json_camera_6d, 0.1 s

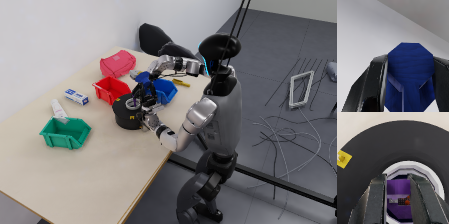R -158 -72 1255, -64 76 10, -53 -53 66, 16. L -86 -111 1078, -9 -86 -50, 84 -33 42, 32. Camera 881, 0 -77 -64
{"right": {"position": [-0.158, -0.072, 1.255], "rotation": [-0.560, -0.368, -0.742, -0.528, -0.532, 0.662], "gripper": 0.016}, "left": {"position": [-0.086, -0.111, 1.078], "rotation": [0.530, 0.385, -0.756, 0.844, -0.330, 0.423], "gripper": 0.032}}

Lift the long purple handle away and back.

{"right": {"position": [-0.160, -0.098, 1.232], "rotation": [-0.537, -0.383, -0.752, -0.535, -0.535, 0.655], "gripper": 0.000}, "left": {"position": [-0.086, -0.111, 1.078], "rotation": [0.530, 0.385, -0.756, 0.844, -0.330, 0.423], "gripper": 0.000}}
